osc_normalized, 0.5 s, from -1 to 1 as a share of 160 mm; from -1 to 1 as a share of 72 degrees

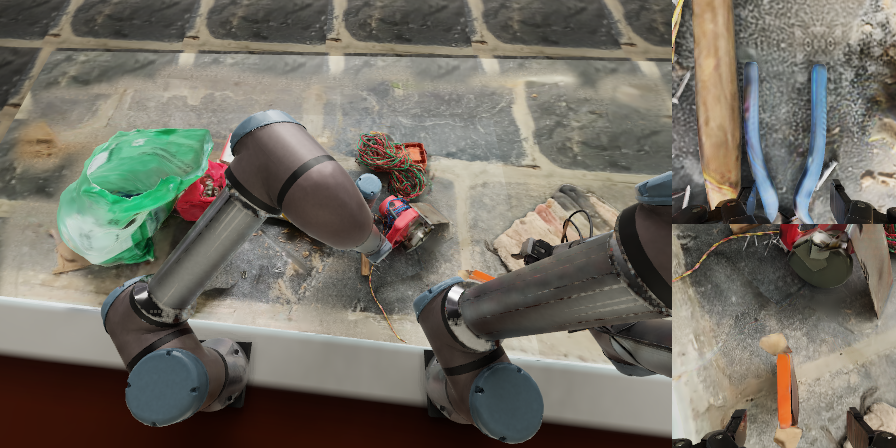R 283 -492 249, 6 16 -98, 92 -39 0, 80. L 500 -40 26, 1 12 -99, 8 99 12, 63. Camera 91 -6 1067, 36 2 -93, 4 -100 -1

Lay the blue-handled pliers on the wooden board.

[0.000, 0.000, 0.000, 0.000, 0.000, 0.000, -0.82, 0.001, 0.002, -0.026, 0.000, 0.000, 0.000, -0.35]
